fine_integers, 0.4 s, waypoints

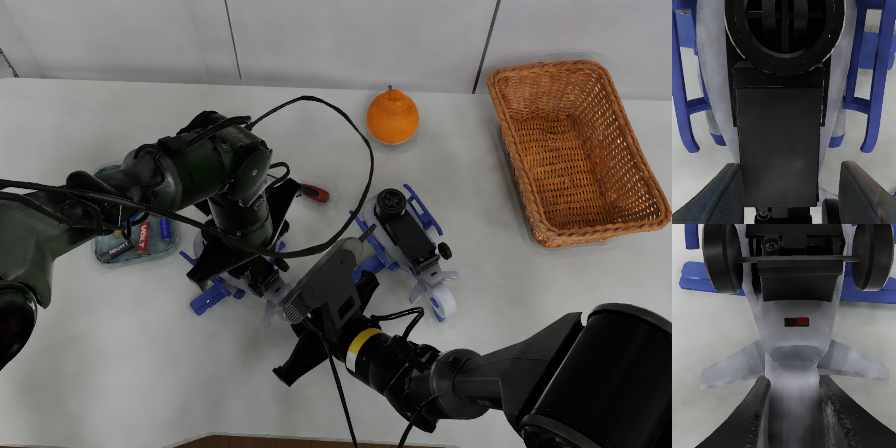R 276 72 62, 48 66 -58, 81 -59 0, 16. L 318 122 110, 1 -1 -100, 81 -59 1, 41. Camera 16 0 761, 48 4 -88, 7 -100 0
27561,7231,6233,-22049,-11180,-11417,1589,31784,12234,11005,27892,14147,37,4129

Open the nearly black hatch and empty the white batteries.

27561,7230,6234,-22045,-11201,-11429,0,31492,12413,10786,27924,14229,-120,4170
